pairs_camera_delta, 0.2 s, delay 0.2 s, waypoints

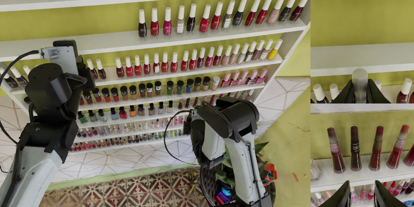R 167 50 879, 1 -60 80, 100 -2 -2, 27. L -211 -116 535, -9 -75 65, 100 -7 6, 15. Camera 677, 0 -57 -82

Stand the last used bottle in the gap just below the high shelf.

R: position x=+2 y=+0 z=-13 rotation rx=+0.3 ry=-0.4 rz=+2.0 grip=+1 | L: position x=+54 y=+33 z=+53 rotation rx=+0.1 ry=-2.9 rz=-4.1 grip=-6
